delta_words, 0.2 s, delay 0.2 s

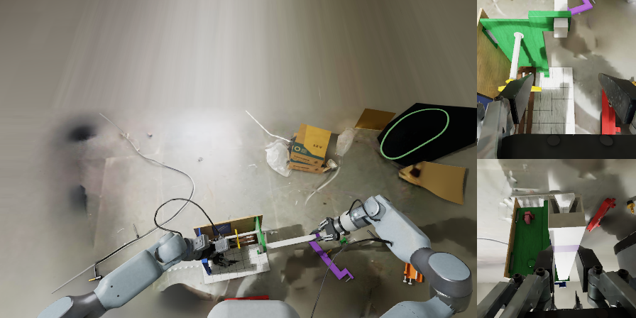R 270 1316 385, -69 71 -14, 20 0 -98, 21. L -31 1278 321, 68 72 14, 21 -1 -98, 70. Camera 1564, -1 87 50, 100 2 0

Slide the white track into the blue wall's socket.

R left 13 near 4 tipaway 0 close 21 L left 15 down 2 near 7 tipright 1 open 1
